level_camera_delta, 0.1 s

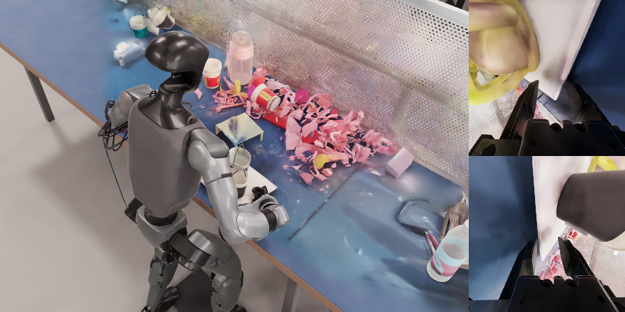R 71 1090 824, -21 53 82, -28 -84 47, 31. L -82 1088 997, 60 72 -36, -42 66 63, 42. Camera 1116, 0 74 67, 100 0 0

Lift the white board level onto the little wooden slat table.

R499499501501500500495 L500500499500500500496
